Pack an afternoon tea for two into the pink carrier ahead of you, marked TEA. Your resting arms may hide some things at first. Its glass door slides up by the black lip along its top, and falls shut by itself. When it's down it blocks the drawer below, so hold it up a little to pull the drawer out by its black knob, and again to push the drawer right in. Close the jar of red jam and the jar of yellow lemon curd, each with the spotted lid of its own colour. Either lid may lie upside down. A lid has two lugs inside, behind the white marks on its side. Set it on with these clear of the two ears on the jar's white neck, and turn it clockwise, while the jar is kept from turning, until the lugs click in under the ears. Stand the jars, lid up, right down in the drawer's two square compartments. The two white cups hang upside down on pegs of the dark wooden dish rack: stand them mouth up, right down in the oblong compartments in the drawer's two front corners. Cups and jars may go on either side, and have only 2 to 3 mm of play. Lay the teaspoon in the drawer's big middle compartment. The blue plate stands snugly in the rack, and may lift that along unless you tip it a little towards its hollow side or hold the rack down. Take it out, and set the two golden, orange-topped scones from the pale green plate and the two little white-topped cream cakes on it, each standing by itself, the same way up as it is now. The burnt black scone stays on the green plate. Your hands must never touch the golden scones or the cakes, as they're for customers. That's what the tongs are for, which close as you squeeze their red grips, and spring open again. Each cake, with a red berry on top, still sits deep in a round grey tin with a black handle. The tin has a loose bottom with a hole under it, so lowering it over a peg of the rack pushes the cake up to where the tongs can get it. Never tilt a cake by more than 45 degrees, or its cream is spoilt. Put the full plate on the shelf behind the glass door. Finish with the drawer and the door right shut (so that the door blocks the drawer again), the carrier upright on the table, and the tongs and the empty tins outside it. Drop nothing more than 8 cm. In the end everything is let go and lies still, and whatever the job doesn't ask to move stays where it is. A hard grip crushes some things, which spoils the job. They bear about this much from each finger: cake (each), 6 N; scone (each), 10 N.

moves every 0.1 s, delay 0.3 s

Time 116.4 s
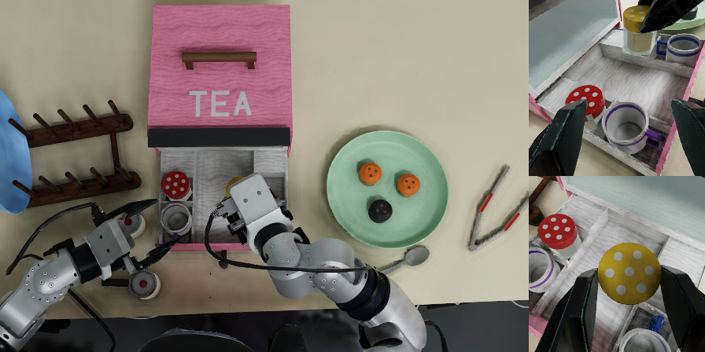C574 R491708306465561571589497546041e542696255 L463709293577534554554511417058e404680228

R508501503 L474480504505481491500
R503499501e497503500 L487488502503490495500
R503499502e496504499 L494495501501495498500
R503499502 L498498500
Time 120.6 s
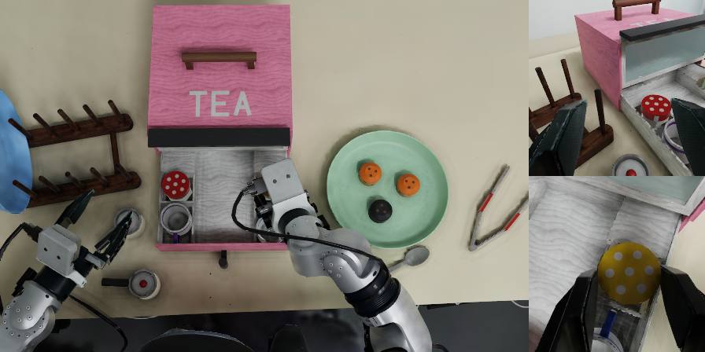C574 R501721310474569568593499536041e544698251 L447700297550518585586501449058e405678216

hold
R500501499500500500514
R500501499500500500510
R500501499500500500508
hold
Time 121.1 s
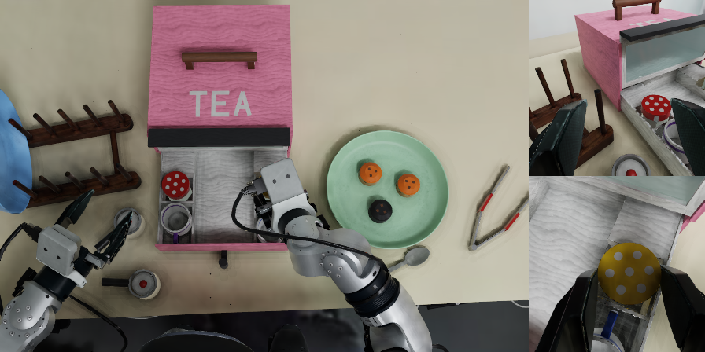C574 R501721310474569568593499536041e544698251 L447700297550518585586501449058e405678216

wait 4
R500495500
R500491500
R502482499501497500500
R504476498502495500500
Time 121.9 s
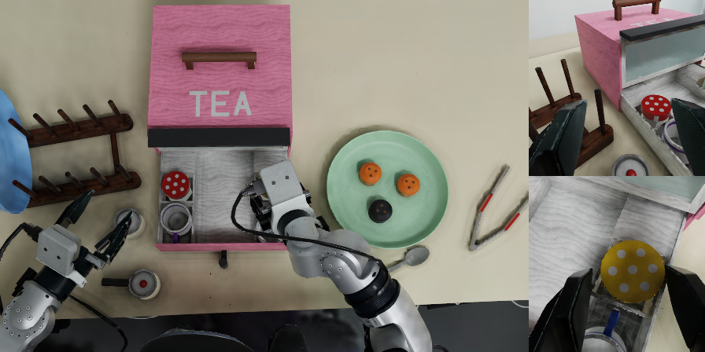C574 R500721310474569568593499537050e544698251 L447700297550518585586501449058e405678216

R513479493504488496478
R519485488504482493478
R527493483504477488488
R531499480503474485500
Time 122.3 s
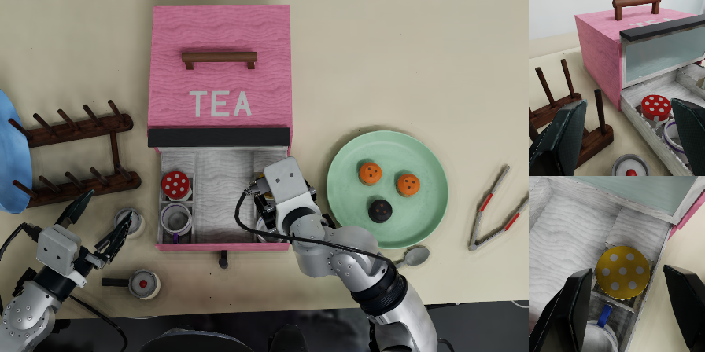C574 R503716309473568568592497540046e547695251 L447700297550518585586501449058e405678216

R534502478500472482500
R532503477499471480500
R531505476497471479500
R531507475495470478500
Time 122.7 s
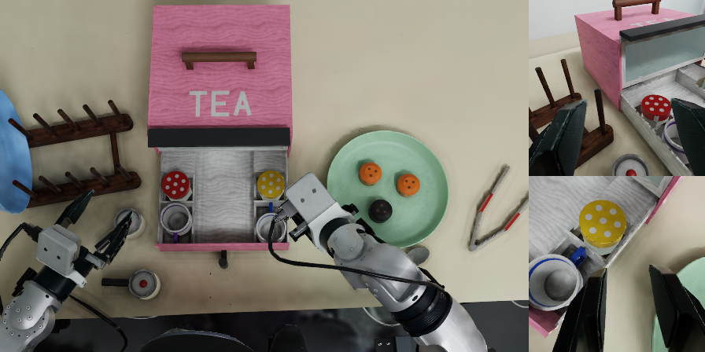C574 R514715302466573560576483563029e558684245 L447700297550518585586501449058e405678216

R530506477494471478500
R531506479493471477500
R531505481493472476500
R533505483492473475500
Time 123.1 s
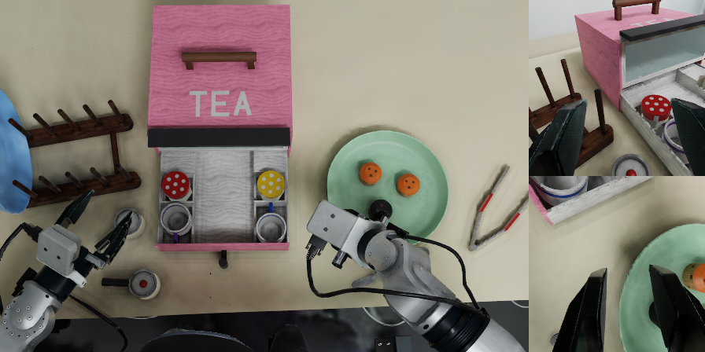C574 R526717292469585543543473586029e565668238 L447700297550518585586501449058e405678216

R533506484491475474500
R533506485490476473500
R533507487490478473500
R531507488490479473500
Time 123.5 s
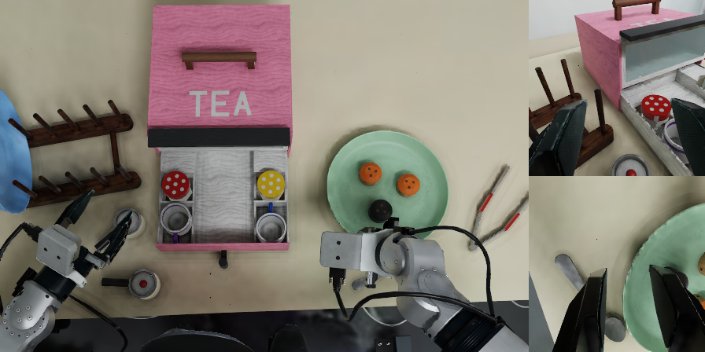C574 R534718285479594526507475597029e566660235 L447700297550518585586501449058e405678216

R524507492492484479500
R519505495495489484500
R513502498497495491500
R507500500499499496500
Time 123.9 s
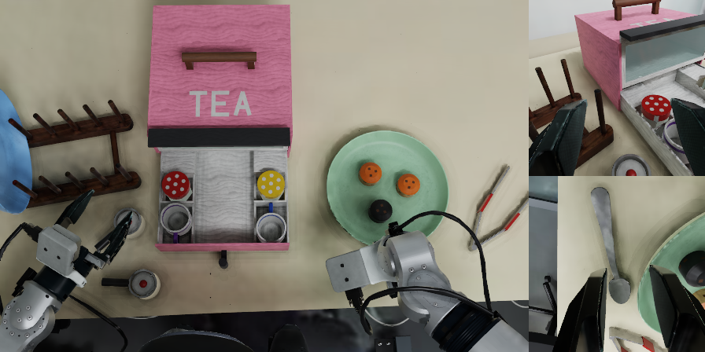C574 R543720279503599510473491596029e565660237 L447700297550518585586501449058e405678216

R504500502
R503500502
R503499502
R503499502
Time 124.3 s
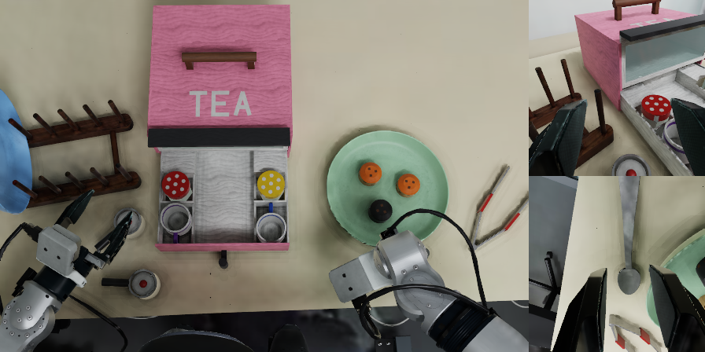C574 R547722277515599505462501592029e565661238 L447700297550518585586501449058e405678216

R503499502
R502499502
hold
hold
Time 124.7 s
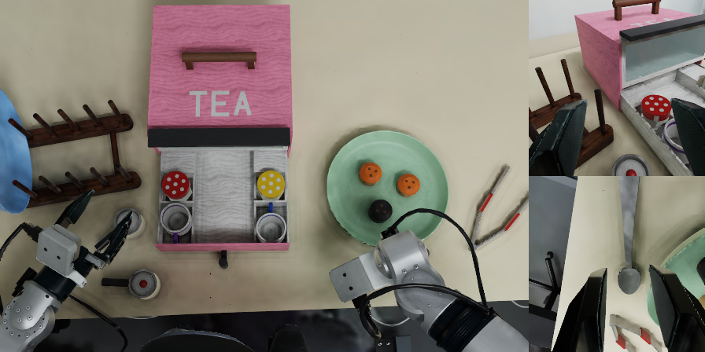C574 R547722277515599505462501593029e565661238 L447700297550518585586501449058e405678216

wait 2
R501505501
R501510501500499500500
R502518501500498501500
R503522500499497501500
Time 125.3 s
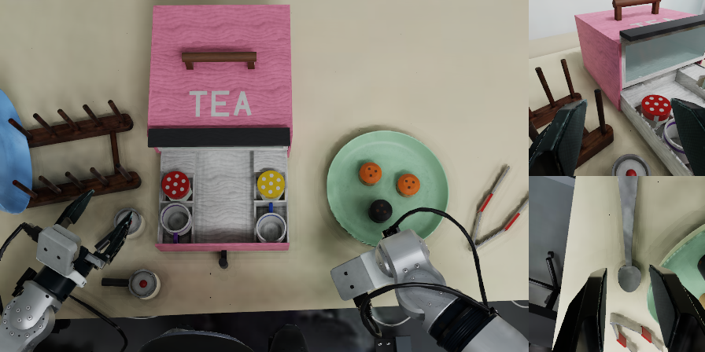C574 R548722277516599505463501593029e565662238 L447700297550518585586501449058e405678216

R503521500
R502518500499498501500
R502513499
R501508499
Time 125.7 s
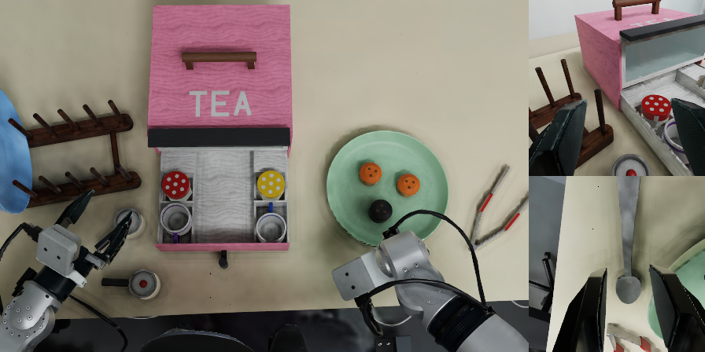C574 R549727278515599506461500592029e565664239 L447700297550518585586501449058e405678216

R500505499500499500488
R499503499500499500488
R499502498499500500493
R499502497
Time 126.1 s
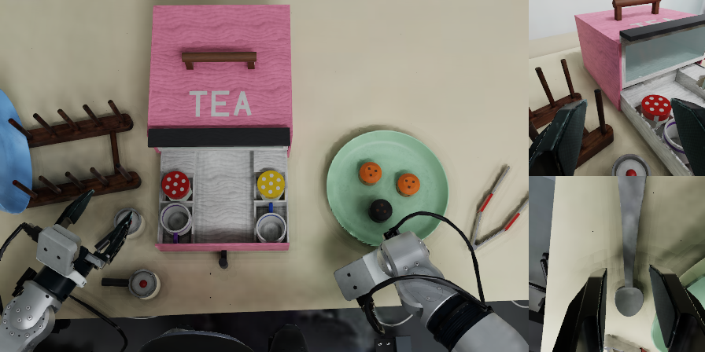C574 R550731278515599506460501592027e565666239 L447700297550518585586501449058e405678216

R499502498
hold
R500501498500500500482
R500500499500500500482
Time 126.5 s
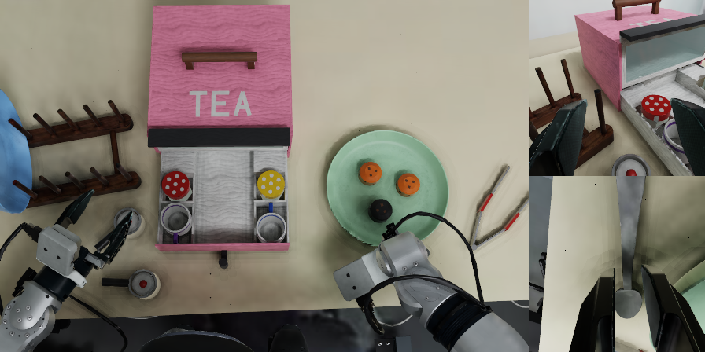C574 R549731278514599506460500592018e565666239 L447700297550518585586501449058e405678216

R500500499500500500494
R500500499500500500494
R500500499500500500494
hold
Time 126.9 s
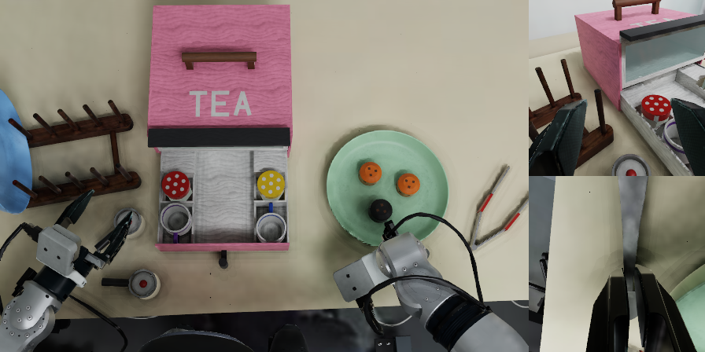C574 R549731278515599506460501592006e565666239 L447700297550518585586501449058e405678216

hold
hold
hold
R500495500
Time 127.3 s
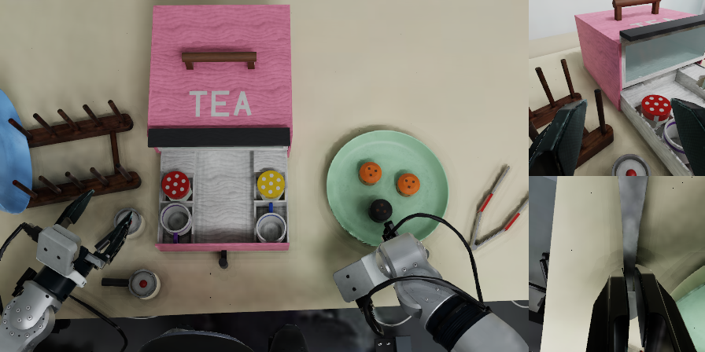C574 R549731278515599506460501592006e565666239 L447700297550518585586501449058e405678216

R500491500
R496480503501499501494
R491471507502497502494
R475467514504492506494
R462469519506488509494
R446475525507484513494
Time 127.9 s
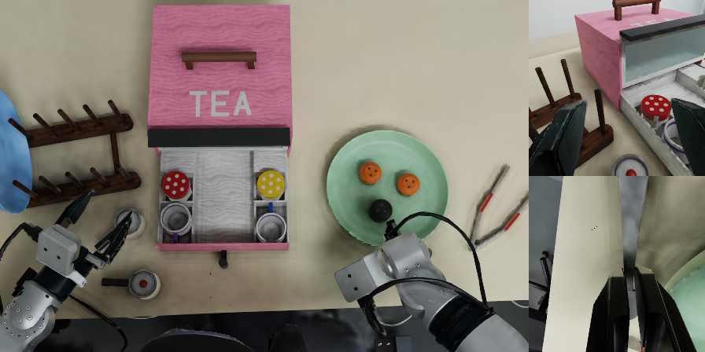C574 R549727278515599507460500591006e565664239 L447700297550518585586501449058e405678216

R438480527507481514494
R432485528506479513494
R434487528506479511494
R434490526505477506494
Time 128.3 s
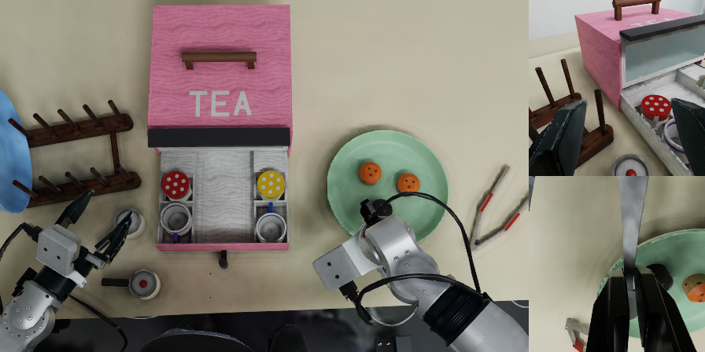C574 R535717286501599515446488583006e563664244 L447700297550518585586501449058e405678216

R435492524504476502494
R438496520502475493494 L504500504502501500460
R442500517500475487494 L507500507504501500460
R457507514499480480494 L514502516506501499460
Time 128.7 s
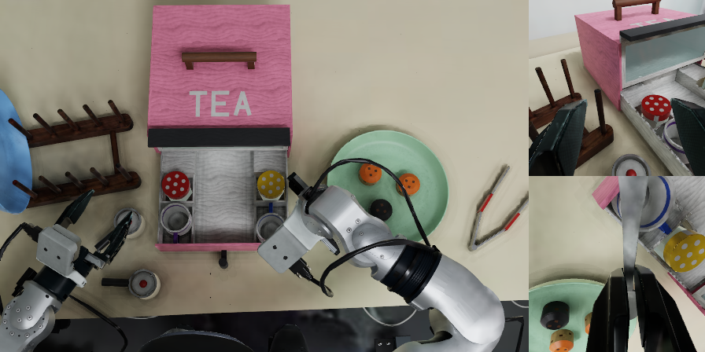C574 R509713296483597519427474564006e554670259 L447700297550518585586501449058e405679217

R471513513499486477494e440481521 L520506523506501499476
R487521511500493481494e457487511 L523507528504501498492
R496526509501497487494 L523510528501501499500
R501530505500499494494 L517509521499500499500
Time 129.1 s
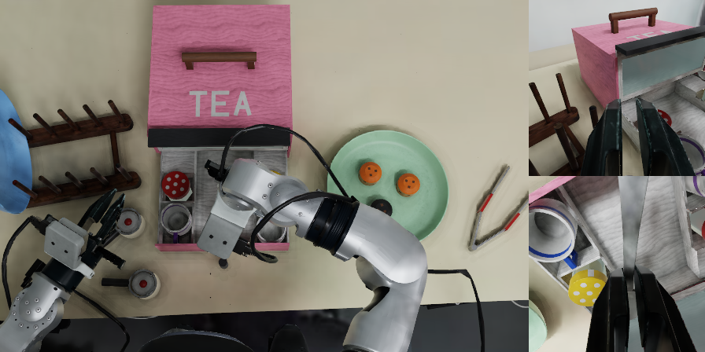C574 R489713301488598515410483540006e536670273 L449698300551512585586502448009e406682219

R499528504501499497494 L511507515
R499521504 L505505507
R497514504 L503502503
R498505503 L501501501
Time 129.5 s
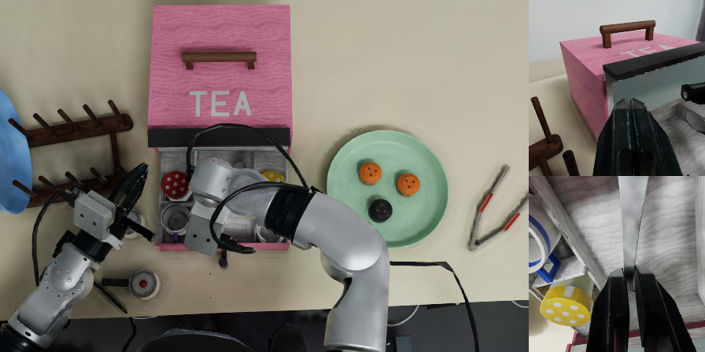C574 R486724304505599513406501534006e524669276 L458699310552505585585501448000e410693230

R497500502
R497498502
R498498502 L501498501
R497497502
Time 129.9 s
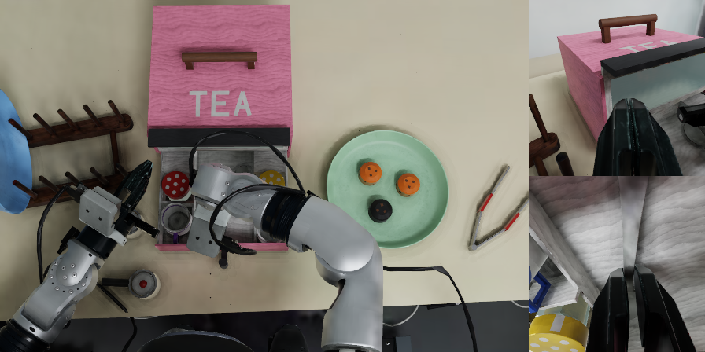C574 R487729304506599513406502534006e523672275 L459700312552506585585501448000e411694231

R497497501
R498498501
R498498501
R499498502
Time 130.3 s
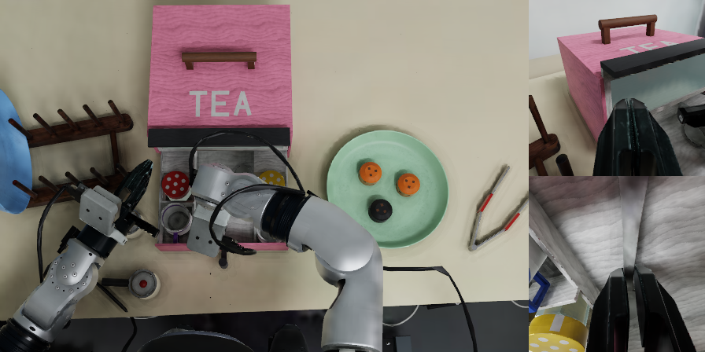C574 R487729304506599513406501534006e523672275 L459700312552506585585501448000e411694232

R499498501
hold
hold
hold
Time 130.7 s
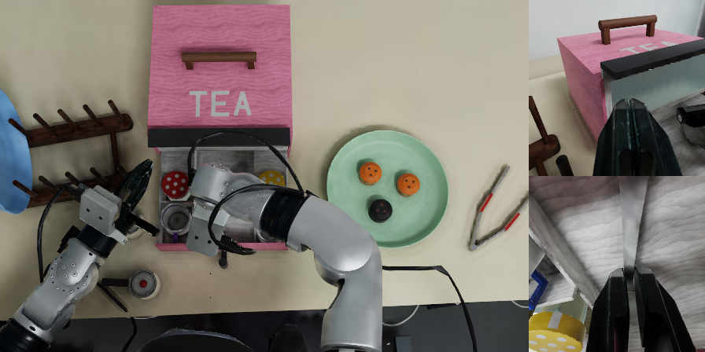C574 R486729305506599514406501534006e523672275 L459700312552506585585501448000e411694232

R500500501500500500516
R500500500500500500516
R500500500500500500512
hold
hold
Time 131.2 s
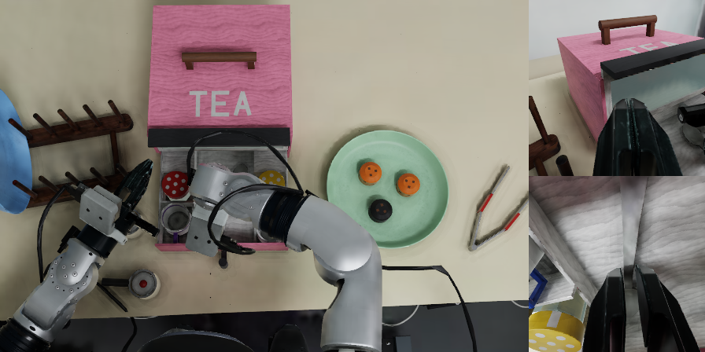C574 R486729305506599514406501533009e523672275 L459700312552506585585501448000e411694232

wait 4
R500495500
R500490500
R499479499
R498471497
R495472494499504507479
R492476490498508512479
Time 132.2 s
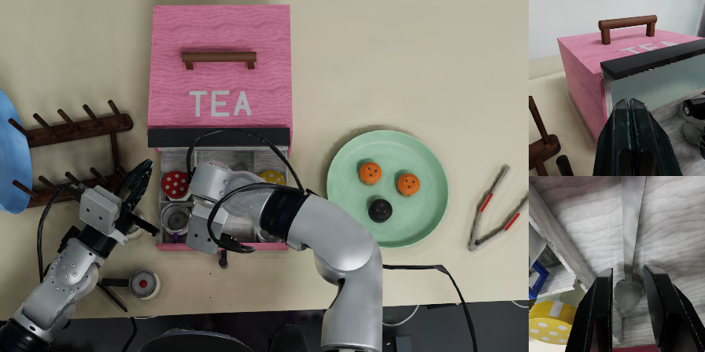C574 R486727305507599515406501534021e523671276 L459700312552506585585501448000e411694232

R488484486496515521491e522495497
R484491483495519527500e526503495
R484496482493523532500
R484496482492524533500
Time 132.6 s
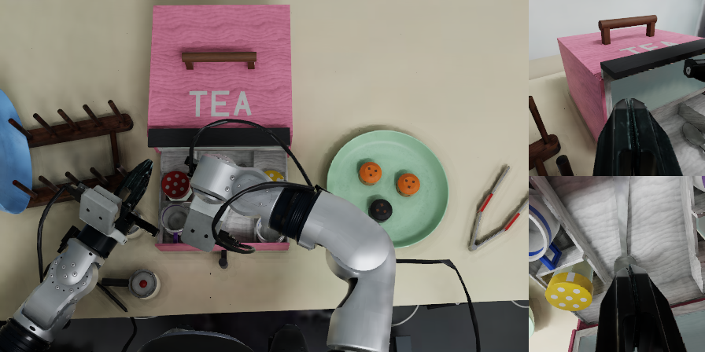C574 R486718305502599516408496538000e526667276 L459700312552506585585501448000e411694232

R486491486493525534500
R487488487493524534500
R491487488493524534500
R494485488492523534500
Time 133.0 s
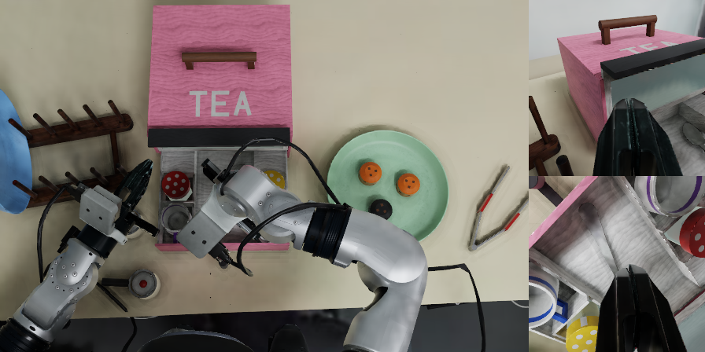C574 R481717299469594513432468565000e538672271 L459700312552506585585501448000e411694232

R497483487493522534500
R499482487493522534500
R503483486493523533500
R506485485493523532500
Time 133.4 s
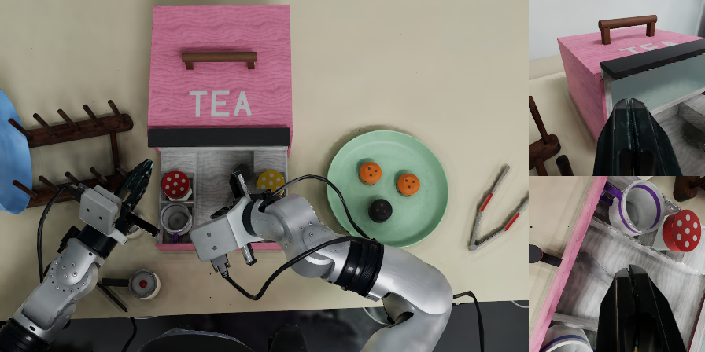C574 R479715294439577520471456585000e547683261 L459700312552506585585501448000e411694232

R510489483493524531500
R512491482493525530500
R514493481493527528500
R515494480492529527500
